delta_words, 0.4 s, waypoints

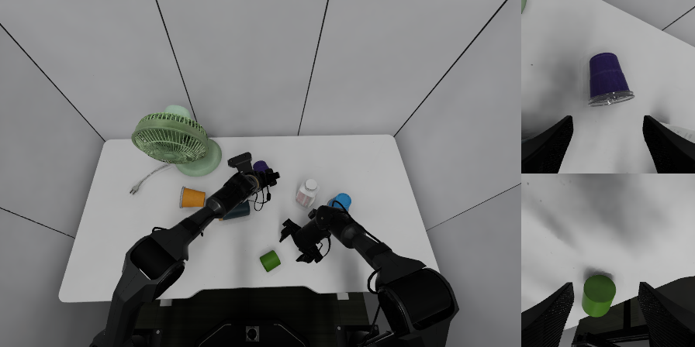R 108 819 180, -35 93 -13, 66 15 -74, 68. L 9 784 393, 23 83 50, 92 -36 18, 76. Camera 885, 1 88 47, 100 -2 0

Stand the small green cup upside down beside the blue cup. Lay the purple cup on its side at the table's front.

R left 40 up 2 near 15 tipnear 17 cw 8 tipleft 10 close 1 L left 6 down 5 away 54 tipaway 3 ccw 13 tipright 7 open 1
